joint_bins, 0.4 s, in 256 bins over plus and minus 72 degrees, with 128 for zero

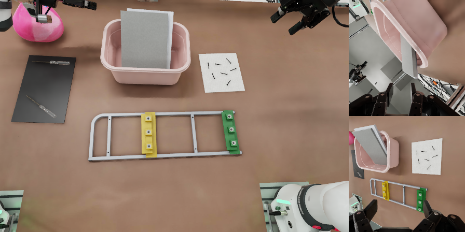R joints 7 -10 -6 -120 29 104 -8, 481 -390 370, -10 47 -88, 1 -88 -47, 84. L joints -4 40 -8 -90 -80 112 -101, 682 190 225, 2 -96 -28, 67 22 -71, 34. Camera 10 -9 859, 37 -11 -92, -4 -99 10

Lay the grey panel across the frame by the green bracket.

128 128 128 128 128 128 128 255 125 140 126 140 128 130 128 103
